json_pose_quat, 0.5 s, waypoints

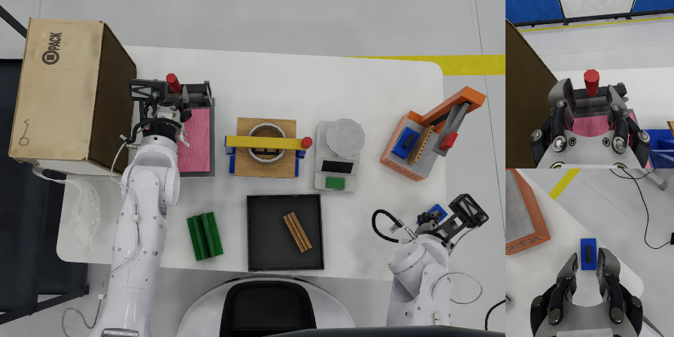R 316 -411 67, 43 -56 -70, -79 -61 -1, 31. L 625 213 176, 95 -9 -31, -9 -100 -1, 54. Camera 300 40 983, 17 0 -99, -3 -100 0
{"right": {"position": [0.316, -0.411, 0.067], "rotation": [0.168, 0.827, -0.409, 0.346], "gripper": 0.031}, "left": {"position": [0.625, 0.213, 0.176], "rotation": [0.025, 0.808, -0.039, 0.587], "gripper": 0.054}}

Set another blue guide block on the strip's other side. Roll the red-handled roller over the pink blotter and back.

{"right": {"position": [0.319, -0.417, 0.038], "rotation": [0.165, 0.831, -0.401, 0.348], "gripper": 0.000}, "left": {"position": [0.653, 0.208, 0.168], "rotation": [0.025, 0.810, -0.039, 0.585], "gripper": 0.013}}
